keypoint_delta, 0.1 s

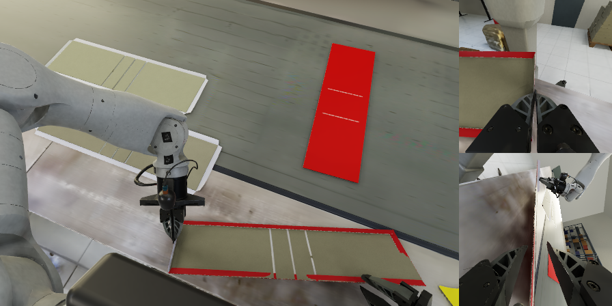R 285 681 63, -64 37 67, 0 -87 49, 41. L -134 714 166, 0 65 -76, -100 0 -1, 2. Camera 771, 0 87 49, 100 0 0

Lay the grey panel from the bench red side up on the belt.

R500499502499503498499495502 L500500500504500500495500500
